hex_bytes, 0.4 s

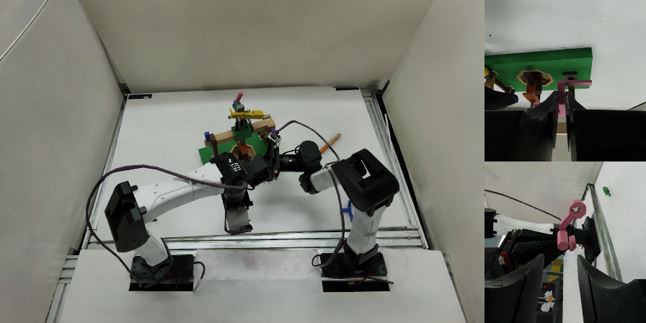R 5 785 442, -100 -2 1, -2 98 22, 36. L -55 794 390, -5 98 19, -97 0 -25, 8. Camera 964, -2 85 53, 100 3 0

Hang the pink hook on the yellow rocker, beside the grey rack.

7F97E97F48088017F19617F97F97FD7F67FC807FFF
